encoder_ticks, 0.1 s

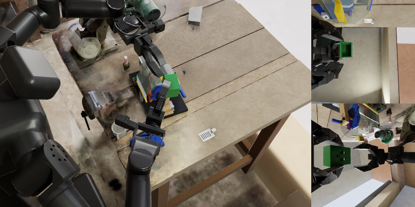R joints -40 -66 66 -130 24 17 -14, 488 -49 245, 74 67 7, 3 -14 99, 60. L joints -80 45 -82 -68 158 62 -6, 507 15 261, 6 -99 -13, 2 -12 99, 73. Camera 103 -640 1211, 27 47 -84, 87 -49 0
1593,1299,2795,569,2327,2239,1892,60,1139,2555,1111,1271,3849,2749,1974,73

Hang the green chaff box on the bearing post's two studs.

1584,1307,2795,558,2339,2249,1908,19,1139,2555,1111,1271,3849,2749,1974,73
